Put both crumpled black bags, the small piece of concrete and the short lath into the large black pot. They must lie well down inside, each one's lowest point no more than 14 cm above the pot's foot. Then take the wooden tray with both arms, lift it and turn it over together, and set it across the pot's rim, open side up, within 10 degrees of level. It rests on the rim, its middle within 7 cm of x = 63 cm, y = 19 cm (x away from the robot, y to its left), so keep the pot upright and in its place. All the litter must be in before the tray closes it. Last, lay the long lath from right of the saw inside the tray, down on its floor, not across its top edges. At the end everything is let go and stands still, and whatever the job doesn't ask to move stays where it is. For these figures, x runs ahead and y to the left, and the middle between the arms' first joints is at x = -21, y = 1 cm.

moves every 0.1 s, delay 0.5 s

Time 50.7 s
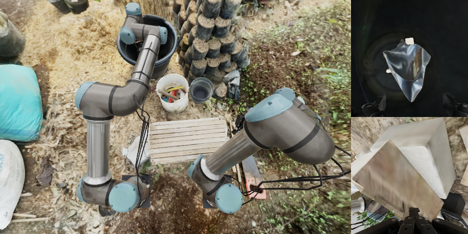C573 R580735295424531442564550442000 L450736424500600490493490401087

L471417441511500500500
L459442426508500500500
L448462415505500500500
L443477408
L440487405
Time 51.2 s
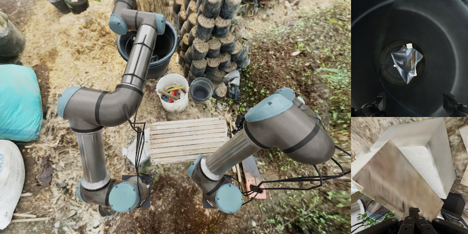C573 R580735295424531442564550442000 L449703418500600504493504400087

L439492403
L438494402
L438495402
L438496402
L440497401
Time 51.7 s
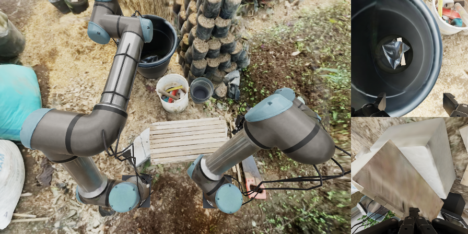C573 R580735295424531442564550442000 L438689398500600510492510401087

L441498400500501499500
L444500399500503499500
L447501397500504499500
L451503396501506499500
L454505395501507500500
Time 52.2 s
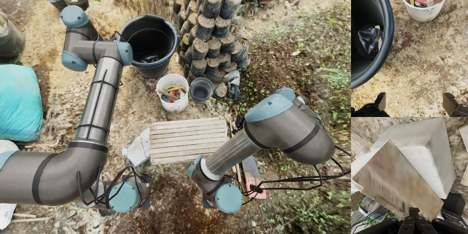C573 R580735295424531442564550442000 L417688366500600510492510401087

L458508393501509500500
L462510392501510500500
L467513390500512499500
L471515389500514499500
L476517388500516499500
